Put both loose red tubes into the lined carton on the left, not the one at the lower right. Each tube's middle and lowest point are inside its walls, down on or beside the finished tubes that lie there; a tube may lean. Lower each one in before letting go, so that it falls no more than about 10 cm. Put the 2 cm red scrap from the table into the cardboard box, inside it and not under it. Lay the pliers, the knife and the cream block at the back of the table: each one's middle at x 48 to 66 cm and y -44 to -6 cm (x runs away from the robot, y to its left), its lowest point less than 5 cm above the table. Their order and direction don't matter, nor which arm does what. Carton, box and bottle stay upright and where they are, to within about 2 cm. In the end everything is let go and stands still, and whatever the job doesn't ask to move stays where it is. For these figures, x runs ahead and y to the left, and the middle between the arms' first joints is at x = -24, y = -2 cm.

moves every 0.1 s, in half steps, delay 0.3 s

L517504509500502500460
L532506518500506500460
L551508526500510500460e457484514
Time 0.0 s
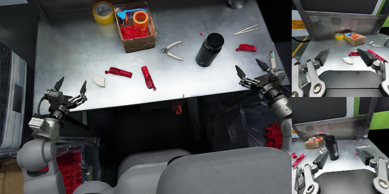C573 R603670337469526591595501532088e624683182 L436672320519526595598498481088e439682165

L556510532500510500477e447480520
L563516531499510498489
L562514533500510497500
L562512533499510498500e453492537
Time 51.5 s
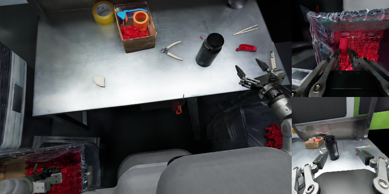C573 R603670337469526591595501532088e624683182 L403751230515598516510515402025e419624148

L482564474498496494490e463510537
L488542479496498495490
L489534483
L490536487499498496490
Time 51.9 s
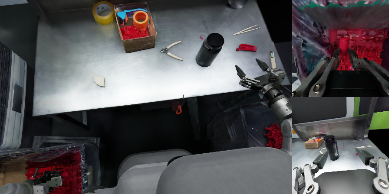C573 R603670337469526591595501532088e624683182 L400765225521596517513514402025e414628153

L490536485
L488530489499498498490e480506523
L494524492499498498490e480500523
L493518491
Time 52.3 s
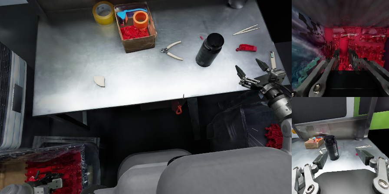C573 R603670337469526591595501532088e624683182 L399773222524596516514512402025e410631158

L493516491499498498490
L493514495
L493514495499500498490
L495514497e485500520
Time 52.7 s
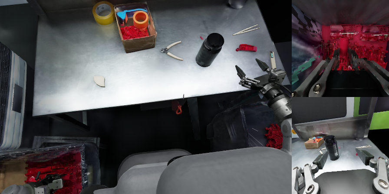C573 R603670337469526591595501532088e624683182 L398777220525596515515512402025e407632161

L493512498e485496520
L495506494500498500532
L496502495500498500532
L496500498500498500527
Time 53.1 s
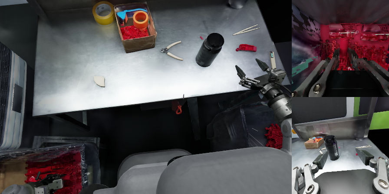C573 R603670337469526591595501532088e624683182 L398780220526595515515511402025e406633163

L496500498500500500510
L496500498
L496500498
hold
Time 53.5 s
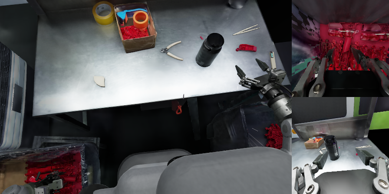C573 R603670337469526591595501532088e624683182 L398780220527595516516512402055e405633164

hold
hold
hold
hold
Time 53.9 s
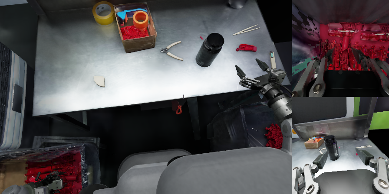C573 R603670337469526591595501532088e624683182 L397781219527595515516512402055e405632164

hold
L497478500
L496456498
L501428502
L506410501e511426481
L511400507e515420480
L516400508
L519402511
